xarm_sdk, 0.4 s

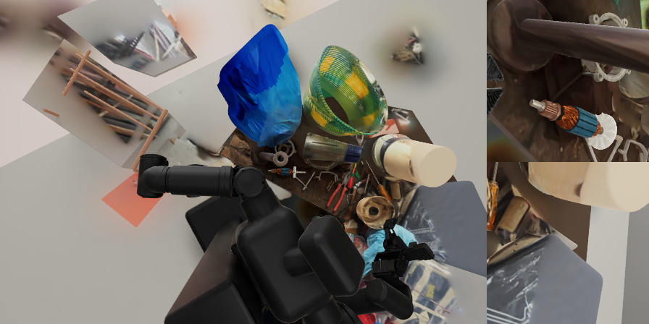R 481 -232 229, 81 10 -58, 13 -99 1, 108. L 66 275 43, 78 -12 -62, -15 -99 1, 9. Camera -27 213 1210, 6 11 -99, 88 -47 0
right.set_servo_cartesian([481.3, -232.1, 229.3, 179.0, -54.5, 8.4])
right.set_gripper_position(850)
left.set_servo_cartesian([66.1, 275.1, 42.5, 179.4, -51.7, -8.1])
left.set_gripper_position(70)

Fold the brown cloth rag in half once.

left.set_servo_cartesian([60.0, 307.1, 86.8, 166.6, -62.1, 7.1])
left.set_gripper_position(0)
